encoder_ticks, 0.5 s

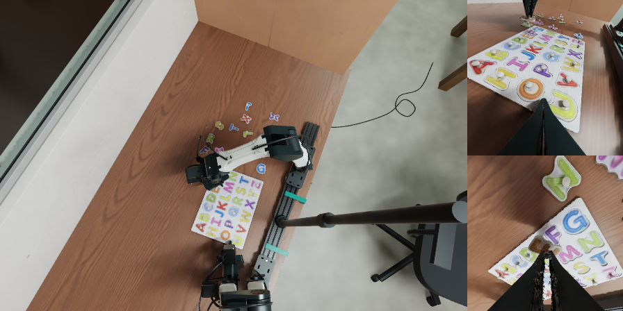R joints 35 114 80 -51 0 71, 315 -38 62, 6 3 -100, -59 -81 -6, 8. L joints 26 94 9 -12 62 89, 155 165 19, 34 -81 -47, -89 -44 13, 0. Camera 166 119 1115, 11 -27 -96, -92 -39 0
2442,3345,2954,1465,2044,2853,8,2340,3116,2146,1913,2752,3059,0

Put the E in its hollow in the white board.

2478,3416,3013,1432,2038,3019,0,2342,3120,2147,1912,2671,3056,0
